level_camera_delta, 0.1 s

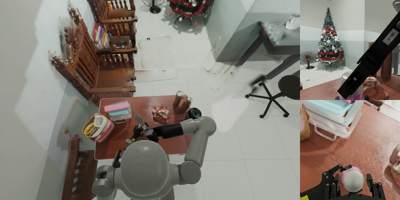R -94 1101 260, -36 80 48, 80 1 59, 58. L -98 1156 259, 50 0 86, 86 -1 -50, 53. Camera 1291, -2 91 41, 100 2 0

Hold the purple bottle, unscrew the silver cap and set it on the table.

R500500500500500500499 L500500500500500500460
